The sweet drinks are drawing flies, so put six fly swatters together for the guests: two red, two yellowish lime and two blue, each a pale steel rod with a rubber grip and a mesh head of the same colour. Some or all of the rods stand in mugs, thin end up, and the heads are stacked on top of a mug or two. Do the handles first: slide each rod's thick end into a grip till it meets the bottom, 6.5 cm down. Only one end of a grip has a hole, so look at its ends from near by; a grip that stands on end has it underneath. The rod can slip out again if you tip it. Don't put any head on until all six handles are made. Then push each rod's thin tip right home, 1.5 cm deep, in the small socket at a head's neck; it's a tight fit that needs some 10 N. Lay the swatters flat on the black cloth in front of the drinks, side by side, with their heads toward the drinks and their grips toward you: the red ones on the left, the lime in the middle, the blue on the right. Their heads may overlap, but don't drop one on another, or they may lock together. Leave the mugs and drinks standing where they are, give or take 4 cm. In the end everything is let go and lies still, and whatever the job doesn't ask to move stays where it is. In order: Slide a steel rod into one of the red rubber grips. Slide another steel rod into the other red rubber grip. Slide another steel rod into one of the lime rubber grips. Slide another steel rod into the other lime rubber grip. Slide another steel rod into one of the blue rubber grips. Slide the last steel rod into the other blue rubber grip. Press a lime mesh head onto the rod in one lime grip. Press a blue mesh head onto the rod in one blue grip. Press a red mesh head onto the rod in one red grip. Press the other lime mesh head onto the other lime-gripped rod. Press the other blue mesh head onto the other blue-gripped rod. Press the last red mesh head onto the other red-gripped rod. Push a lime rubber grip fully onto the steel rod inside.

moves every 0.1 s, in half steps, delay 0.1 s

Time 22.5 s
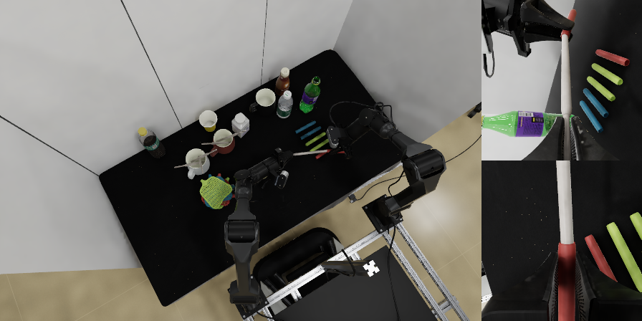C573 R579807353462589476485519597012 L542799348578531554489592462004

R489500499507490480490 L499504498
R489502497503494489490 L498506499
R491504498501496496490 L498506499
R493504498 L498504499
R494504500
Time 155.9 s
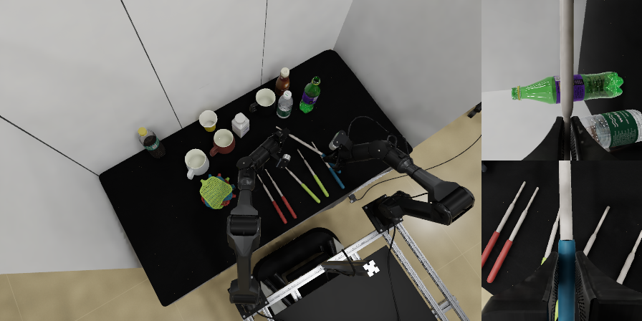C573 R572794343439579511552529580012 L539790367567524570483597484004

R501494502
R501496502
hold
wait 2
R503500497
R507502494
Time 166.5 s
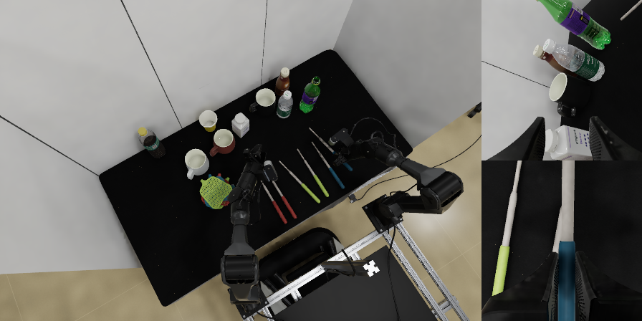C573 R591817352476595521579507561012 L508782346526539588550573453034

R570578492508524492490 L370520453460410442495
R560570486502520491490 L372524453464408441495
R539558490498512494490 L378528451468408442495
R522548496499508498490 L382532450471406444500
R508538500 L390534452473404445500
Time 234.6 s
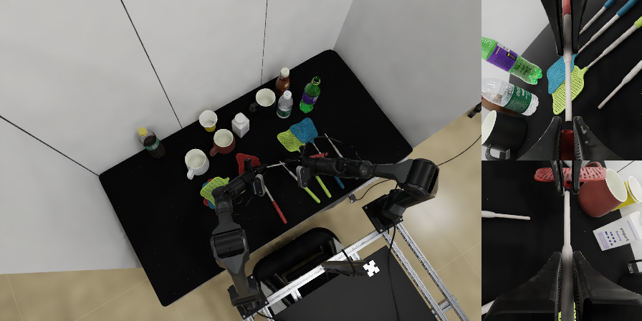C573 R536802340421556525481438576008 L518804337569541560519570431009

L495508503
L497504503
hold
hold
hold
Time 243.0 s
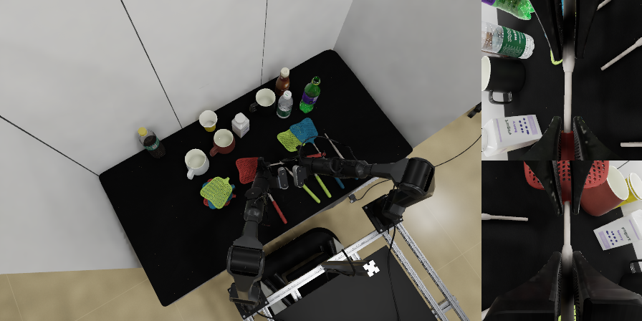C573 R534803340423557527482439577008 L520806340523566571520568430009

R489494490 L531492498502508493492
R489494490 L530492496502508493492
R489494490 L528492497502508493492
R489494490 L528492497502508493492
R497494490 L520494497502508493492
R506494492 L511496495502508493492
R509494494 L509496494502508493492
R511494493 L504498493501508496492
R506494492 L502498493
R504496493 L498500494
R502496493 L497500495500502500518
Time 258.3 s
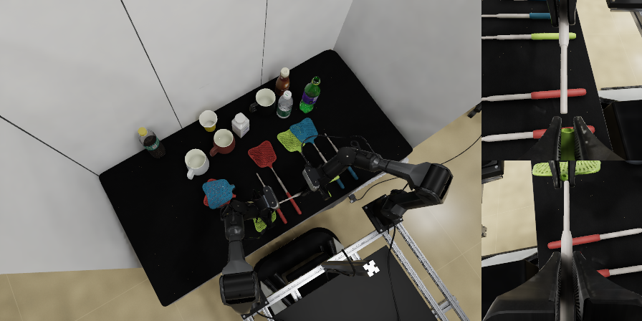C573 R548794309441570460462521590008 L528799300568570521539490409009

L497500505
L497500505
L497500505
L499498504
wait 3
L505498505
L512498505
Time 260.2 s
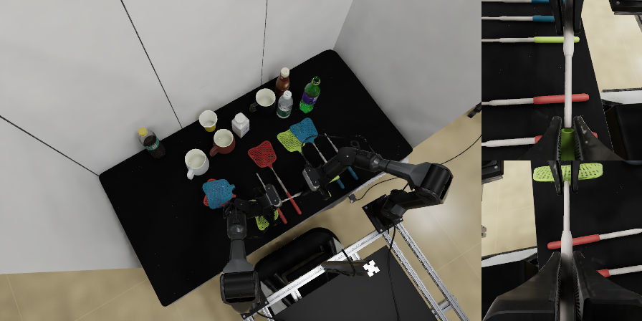C573 R548794309441570460463520591008 L530799301567570523541490409009

L502490499
L502488499
L502488499
L502490499
L501490498
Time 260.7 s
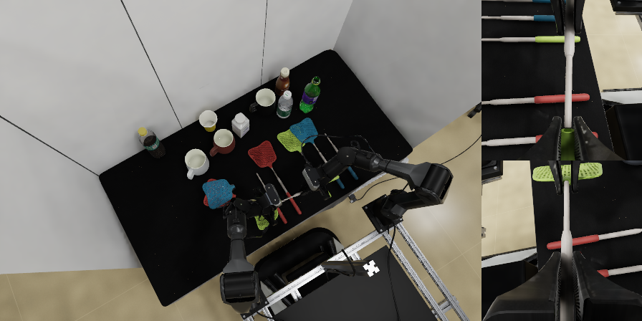C573 R548794310441570460463520591008 L529799302567571523541490409009

L501490498
L501490498
L501494498
L501494498
L501496498
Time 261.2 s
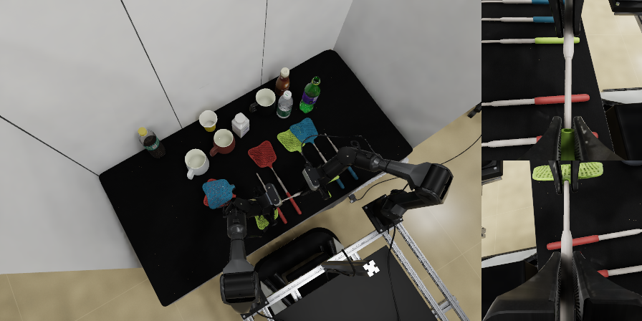C573 R548794310441570460463520591008 L529798302567571522540490409009

L501496498
hold
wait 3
L502496499496502509492
L502496501492502519492
L502496501489504530492
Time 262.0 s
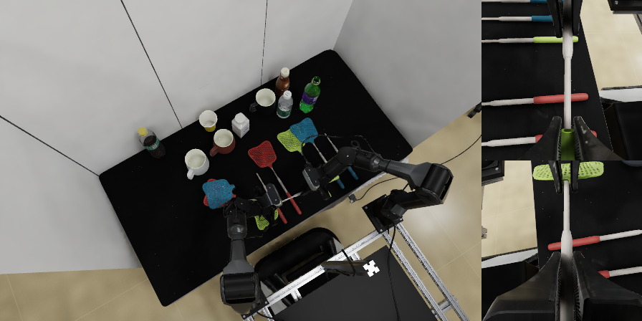C573 R548794309441570459462521590008 L530798301565574520539490409009

L503498503487504537492
L505498505485504539492
L505500505485502539492
L508502506484502535492
L510506506486502533492
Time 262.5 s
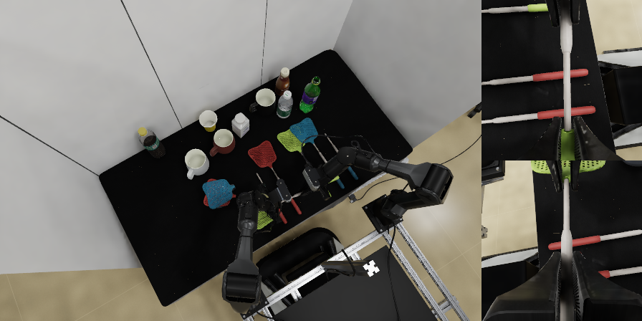C573 R548794309441570459462520590008 L529797301543590509538491408009

L510504506493500520492
L510504508498500509492
L510504508
L510504508
L510504508
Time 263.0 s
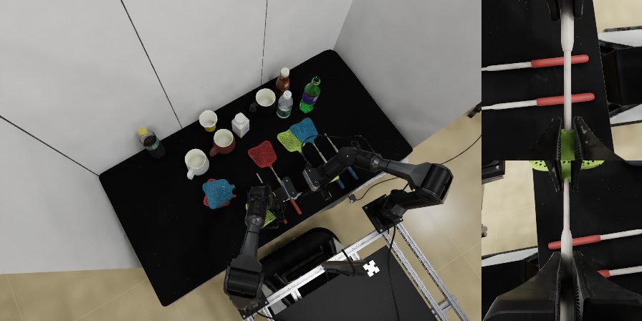C573 R548794309441570459462520590008 L530798301535594505539490409009

L510504508
L508502508
L506500507
R496498501 L506500507
R496498501 L503500505
R496498501 L503500505
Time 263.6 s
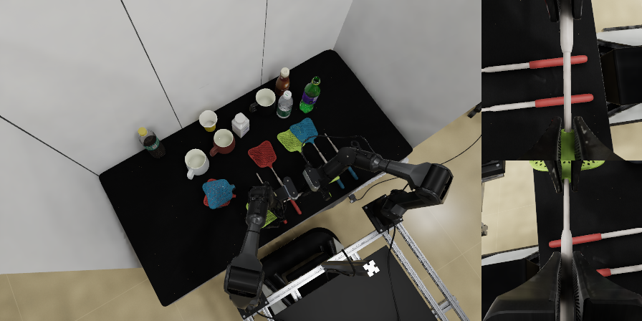C573 R549794309442570459462521590008 L530798301535594504539490408009

R498496501 L503498505
R498496501 L503498503
R498496501 L501498504
R496496501 L501498504
R498498501
hold
R494498500 L505500505
R489498497 L510502506
R486500493 L514500507
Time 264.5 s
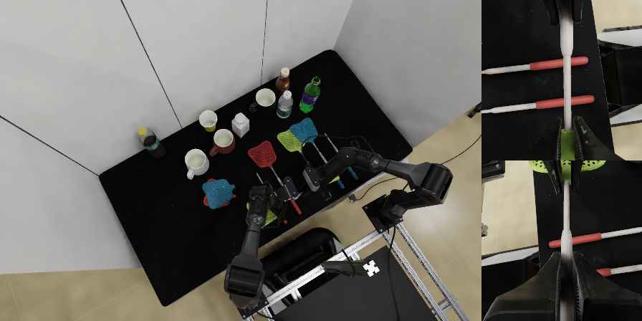C573 R548795309442570459462521590008 L531798301535594505538490408009

R481498492 L517498510
R479496491 L521494511
R479494491 L523492510
R481492490 L525490508
R483492490 L525488508503498495492
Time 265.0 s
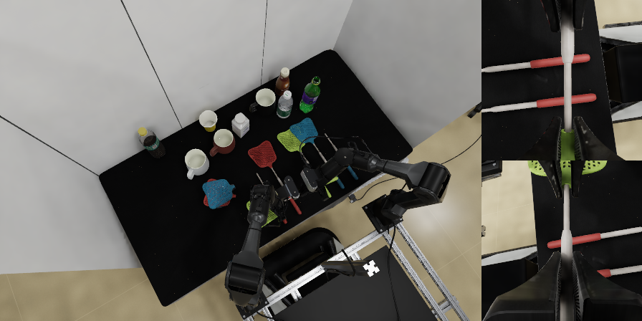C573 R547796309443571460463521590008 L531800302533594503538490408009

R485492491 L523488508503498495492
R488492493 L520488507503498495492
R488492493 L519488508503500495492
R488492493 L519488508503500495492
R488492493 L519488508503500495492
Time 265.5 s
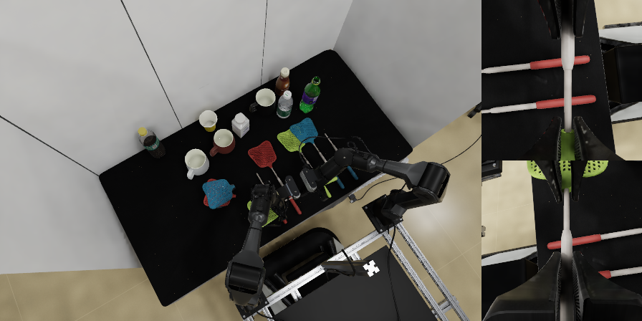C573 R547796309443571460463521590008 L531800302533594503539490408009

R488492493 L519488508503500495492
R488492493 L519488508505500495492
R488492493 L519488508505500495492
R488492493 L519488508505500495492
R488492493 L519488508505498495492
R488492493 L519488508505498495492
R487492491 L520488507503500495492
R485492491 L521488509502500493492
R485492491 L521488509502500493492
R485492491 L521488509502500493492
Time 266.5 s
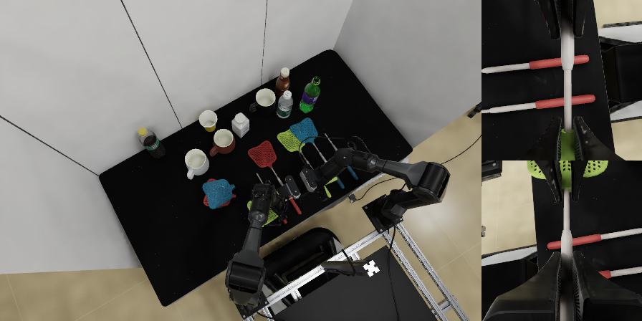C573 R547796309443571460463521590008 L531800302533595502538489408009

R485490491 L521486509504498493492
R485490491 L521486509504498493492
R485490491 L521486509504498493492
R485490491 L521486509505498495492
R485490491 L521486509505498495492
R486490493 L521486509504498493492
R486490493 L521486509504498493492
R486490493 L521486509504500493492
R486490493 L523486508504500493492
R486490493 L521486509504498493492
R486490493 L521486509504498493492
R485490491 L523486508504498493492
R483490492 L525486510502500493492
R483490492 L525486510504500493492
R485490491 L525484510504500493492
R485488491 L525484510504498493492
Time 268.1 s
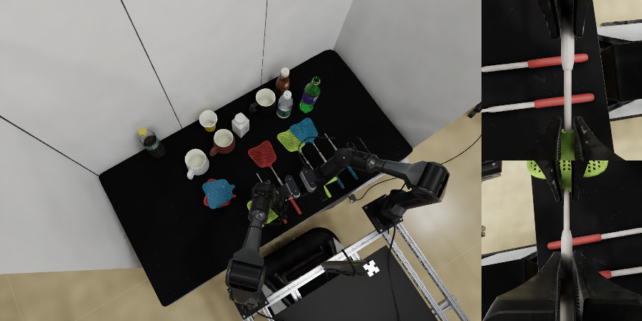C573 R547796309443571460463521590008 L531800302532595501538488408009

R485488491 L525484510504498493492
R485490491 L525484510504498493492
R483488492 L525484510506498492492
R485490491 L525484510506498492492
R485490491 L525484510506498492492
R485490491 L525484510506498492492
R485488491 L525484510506498492492
R483488492 L525484510506498492492
R483488492 L525484510506498492492
R485490491 L525484510504498493492
R493488496 L516486506506498492492
R501486498 L509488502506498492492
R504486499 L504488501504498493492
R507486502 L502490499504498493492
R504490501 L503492497502498493492
R504492499 L503494495
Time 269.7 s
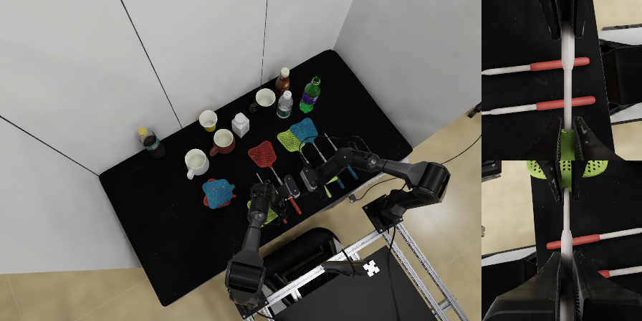C573 R547795309442571460463521590008 L531799303535594503538489408009

R501492498 L501496496499500498518
R501492498 L500496494499500498518
R501494498 L500498494498500499514
R503494497 L489506490
R503496497 L485510491495500505500
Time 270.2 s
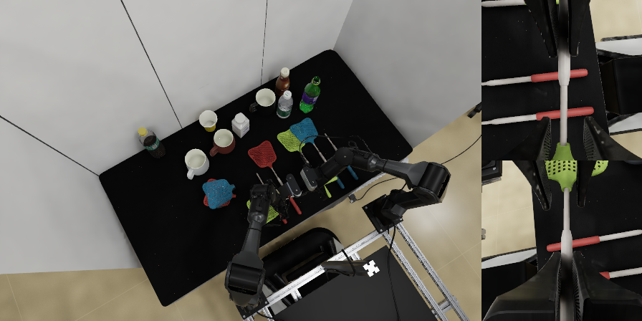C573 R546795309441570460463521591008 L534797303539592505539489408026

R504498499 L485510491495500505500
R504500499 L486510493495500505500
R516500504 L488508493
R527498507 L492506494
R537526509500514492492 L497506495
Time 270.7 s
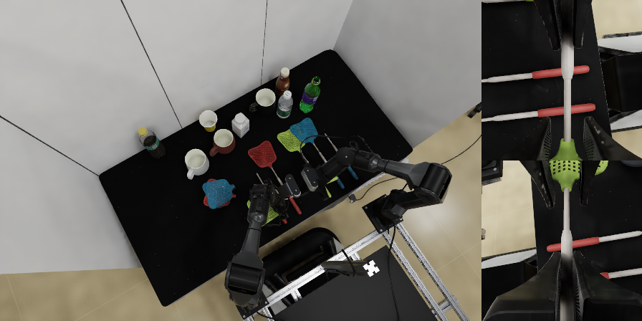C573 R548794310440570460463520591008 L532798303537593505539490408026

R544556509502532483492 L499504496
R538578517503558479492 L497504497
R524584529507576478492
R504570540506588484492
R492554550506594492492
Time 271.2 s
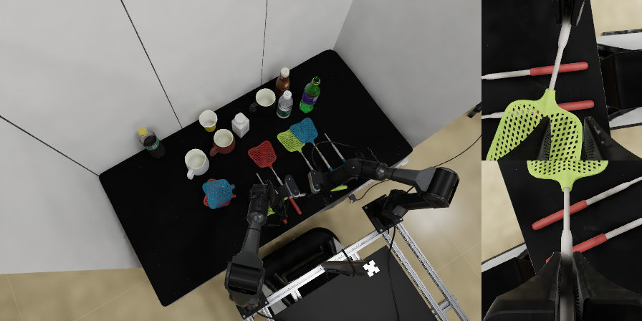C573 R555808312441579483499521598008 L532798302536593504538489408026

R481538561506596500492
R476532568506596507492
R474534575509596512492
R475536579512594515492
R482544583522590519492
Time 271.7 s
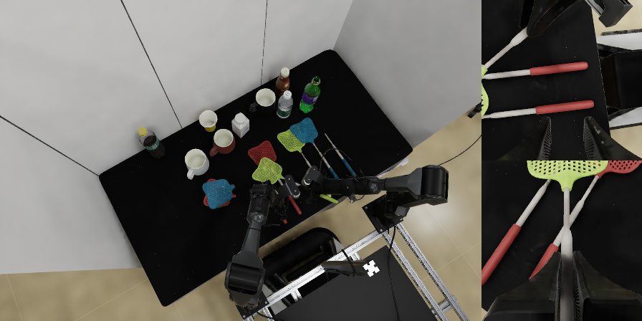C573 R550815323442577527559518579008 L532798302536593504539489408026

R485550585530584521492
R490558573532564519492
R495562559531546517492
R495554536520524511492
R490542517513510509492
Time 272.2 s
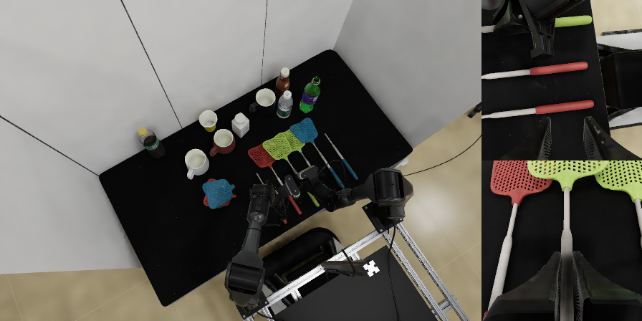C573 R551829336456565563586511549008 L532798302536593504539489408026

R487526505506502507492
R486518502505498505492
R488508501 L498490501
R488504503 L494480500
R490502503 L477464506504500501500
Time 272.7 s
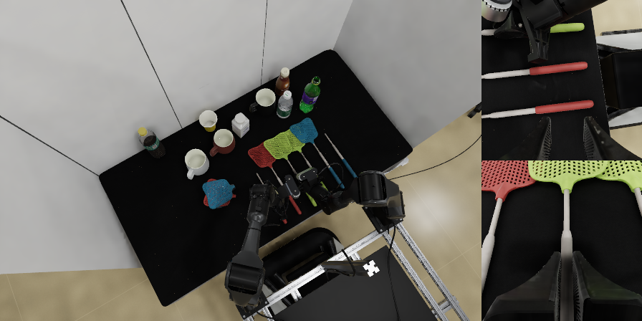C573 R550833337456563564587511549008 L532798302536593503539488409026

R490502503 L463448516507498502500
R490502503 L423468530511502510500
R490502503 L393494540510506516500
R492500502 L371522552511518520500
R494500502 L368538563511526520500
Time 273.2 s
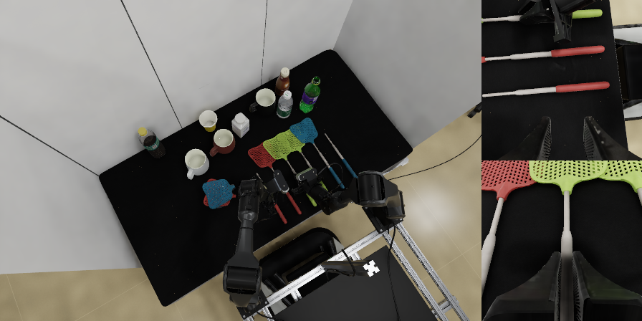C573 R550833337455562564586511549008 L519794307532594507540493409026

L370544563510524516500
L373544560508520514500
L392542547507512511500
L410540534504506507500
L445534520503504505500
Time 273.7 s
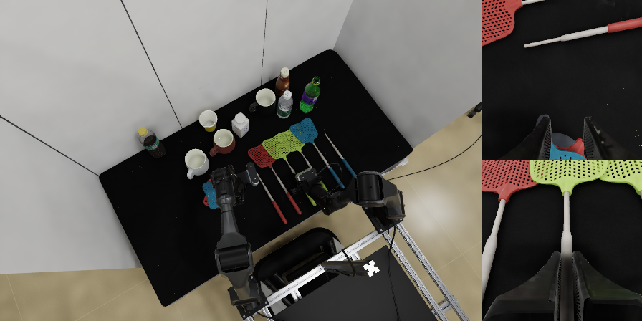C573 R549833337455561565586511550008 L492805317524597506530498405026

L473528515505504503500
L491514513507504502500
L496506509507502502500
R500500500498500501519 L500502506
R500500500500500500519 L500500506
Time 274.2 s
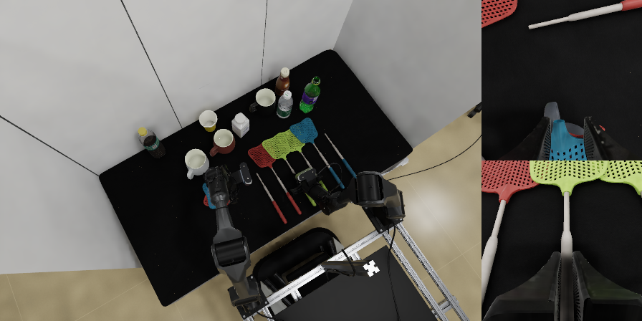C573 R549833337454561565586512549011 L489809318523597506530499404026

R502500499499500498515 L500500506
L499500504
L499498504
hold
hold
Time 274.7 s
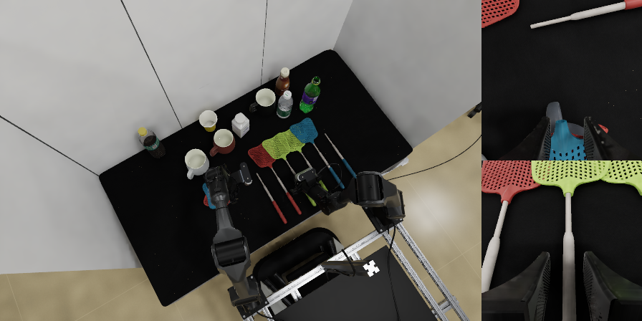C573 R549833337454561565586512550026 L488809319523597507529500404026

hold
hold
hold
hold
hold
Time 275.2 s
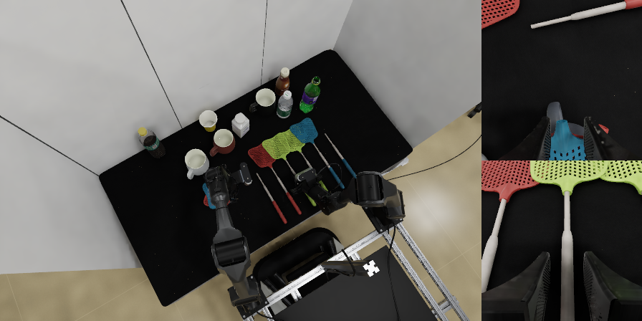C573 R549833337455562564586511550026 L488809319523597507529500404026

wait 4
R502488501
R502476501
R522460513499496498500
R544450526498494494500
R584458554499490490500
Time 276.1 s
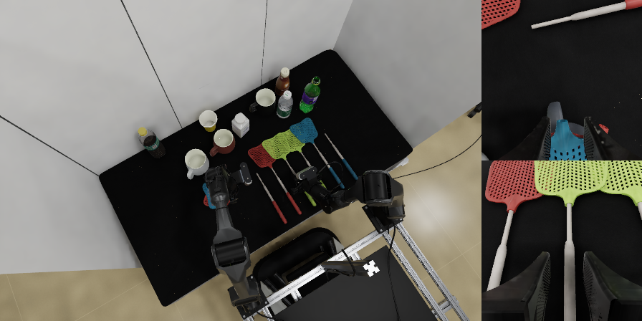C573 R551827339454562564586512550026 L488809319523597508529501404026

R612470574501486487500
R631482584503488487500
R635488581505490486500
R636500570503498489500
R636510562503502487500
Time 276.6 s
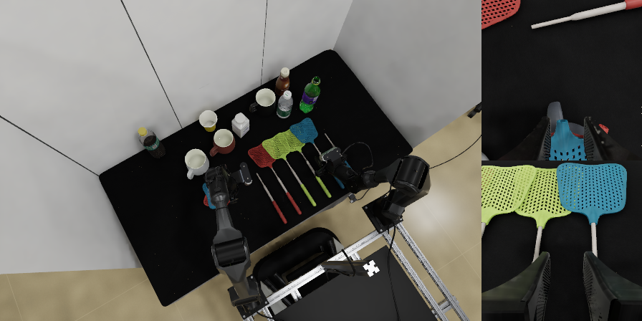C573 R578822356458565564585504553026 L488809319523597508529501404026

R611526545497506490500
R585534532497506495500
R544532517
R518530504
R502518499
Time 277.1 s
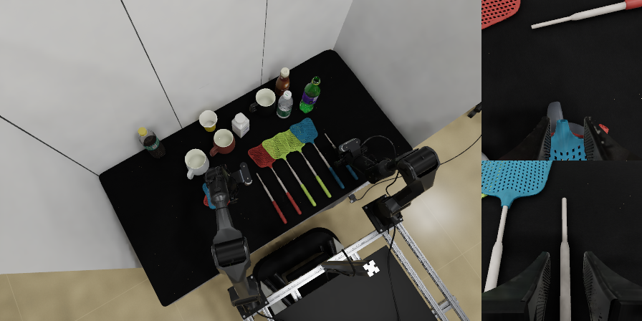C573 R595828363464568564587500549026 L488809319523597508529501404026

R499510498
R499504498
R499504498
R499504496
R499504496
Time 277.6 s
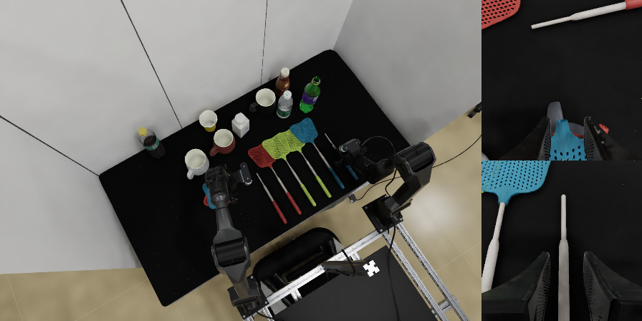C573 R595828364464567564587500549026 L488809319523597508529501404026

R499504498
hold
hold
hold
hold
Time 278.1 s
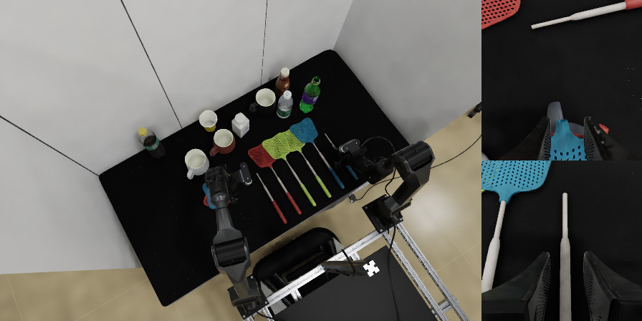C573 R595829363463567564587501549026 L488809319523597508529501404026

R500508500 L501504502500498500500
R498514501498500499500 L499506504500496500500
R498518501 L499512504500494500500
R497520503 L498518507498492501500
R497516505 L499524504498492499500
R496512507 L501528502498494499500
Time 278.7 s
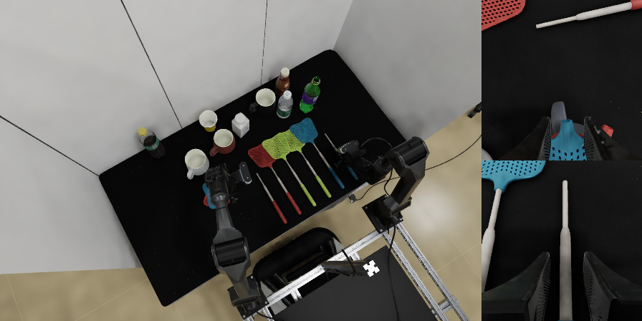C573 R595833363464569563587501549026 L488809320522597509532502405026

R496508507 L500526500
R496508507 L501524498
R496504507 L501522496
R497504505 L501520496
R497504503499500498495 L500518494496498499494
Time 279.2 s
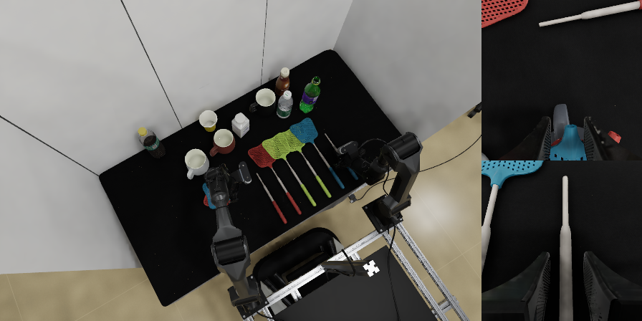C573 R595834363463568564587501549026 L488812321522597510533502406026

R499504502499500498495 L500516494496498499494
R499504502 L500514494
R499504502 L501514496
R501504502 L501514496
R501504502 L501510496
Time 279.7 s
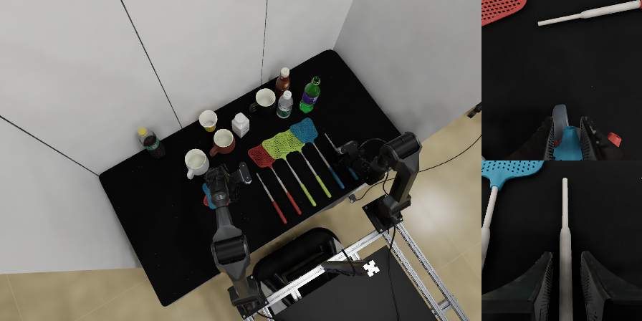C573 R595834364463568564587501549022 L488813321522597509533501406020

R500504500498500499478 L501506498498500501480
R501504498498500499478 L502502499500500500480
R501504496498498499490 L500502500500500500492
R501504496498498499492 L500502500500500500492
R501504496498498499492 L500500500500500500492
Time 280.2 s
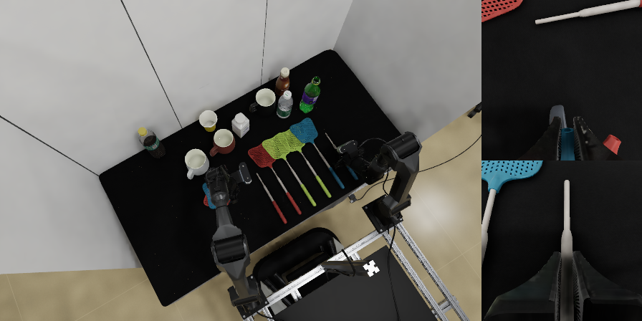C573 R595834364464567564587501549008 L488813320523597509533501406009

R501502496498498499492
R499494498 L500494500
R499488496 L500488500
R497470497 L501470496
R495452497 L502454493
R461446469502476508492 L516444467497498495492
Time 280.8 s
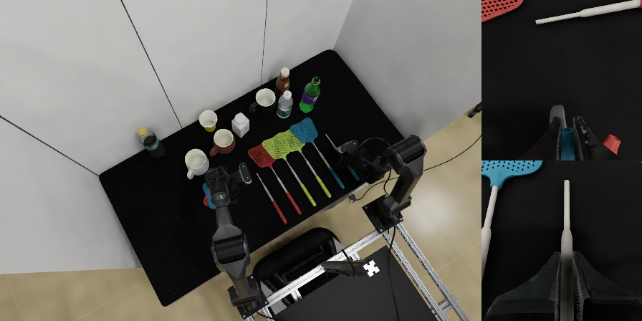C573 R595832362465571561587501549008 L488812320523597509534501406009

R425442443504456515492 L529444443495496489492
R398444409501436520492 L548454415493496481492
R390446388498426523492 L562464399491494475492
R393448375495422522492 L578472397494494469492
R397448368493420522492 L588476403497496464492
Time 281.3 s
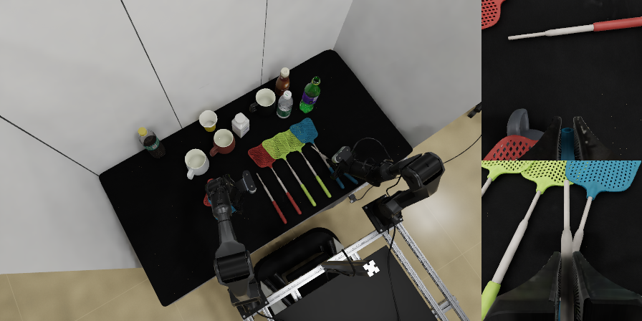C573 R578823346437568539559509580008 L497804305533594507539493408009

R405448366493418520492 L601492436503506456492
R408446369494418518492 L610504471510514452492
R414444376496420516492 L596524510513524462492
R418444377497420513492 L580538537514528474492
R427452393497432511492 L563538537509526485492
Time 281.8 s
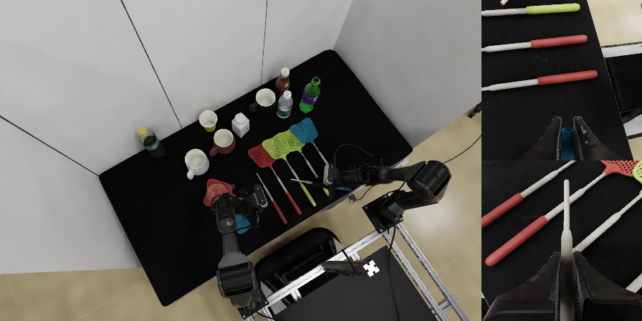C573 R561816320423564494506516598008 L516807299558581506528486405009

R435456408497442511492 L556528531508520492492
R447466439496466509492 L543510522507512496492
R455474462494482508492 L533500516506506498492
R470480479494494508492 L520494511504504499492
R480486489496498507492 L513492509
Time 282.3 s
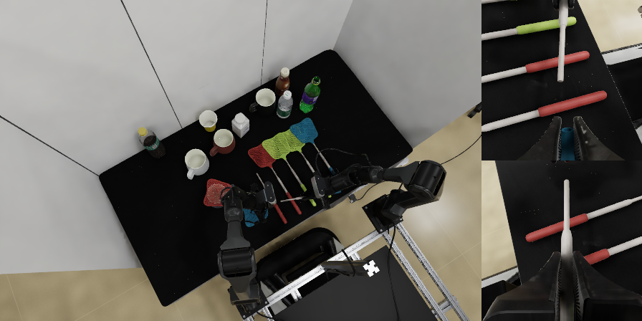C573 R552812308426562475481516597008 L524812302560580503521488403009

R488486493495500505492 L508492506
R490486494495500505492 L505494505
R490486494496500507492 L505494505
R490486494496498507492 L505492505
R490486494496498507492 L505494505
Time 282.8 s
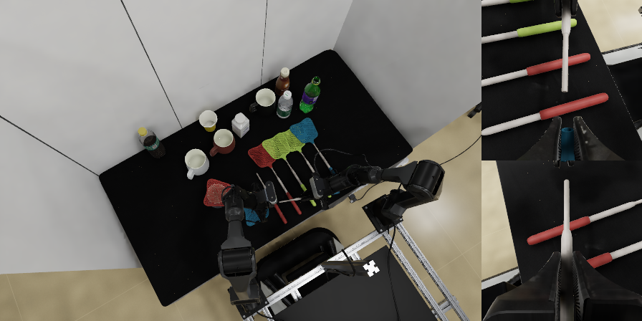C573 R551812308425562476482516597008 L524812303560580503520488403009

R493488496497498505492 L504496501
R497492497
R499496498
hold
hold
